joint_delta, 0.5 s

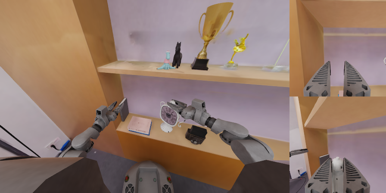R joints -101 -20 20 -136 24 -24 35, 377 -163 488, 81 57 -12, 58 -82 -1, 44. L joints 104 20 -10 -124 -22 2 -12, 418 247 442, 97 -25 -3, -25 -97 0, 54. Base. Camera -105 24 859, 83 2 -55, 2 -100 -1

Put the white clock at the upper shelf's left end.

R576383651445693334670456 L500500500500500500500502 B500500500
